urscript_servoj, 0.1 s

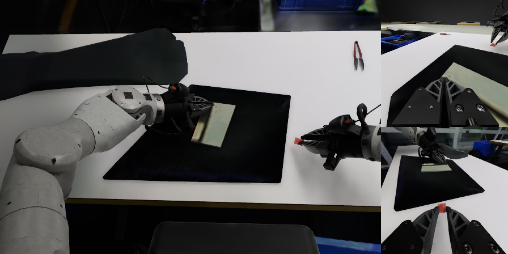R joints -8 -32 -38 -78 68 -17 30, 455 -198 33, 34 73 -59, 91 -41 1, 16. L joints 23 -67 25 -39 -80 -19 -38, 576 45 14, 35 -81 -47, -92 -40 -1, 0. Camera 5 8 868, 51 8 -86, 5 -100 -7
servoj([-0.1427, -0.5576, -0.6610, -1.3646, 1.1856, -0.3032, 0.5273]) # right
rq_move(206) # right
servoj([0.4008, -1.1651, 0.4437, -0.6774, -1.4046, -0.3298, -0.6690]) # left
rq_move(255) # left

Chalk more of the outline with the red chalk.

servoj([-0.1155, -0.5857, -0.6643, -1.3961, 1.1722, -0.2347, 0.5017]) # right
rq_move(255) # right
servoj([0.4036, -1.1659, 0.4472, -0.6788, -1.4034, -0.3243, -0.6694]) # left
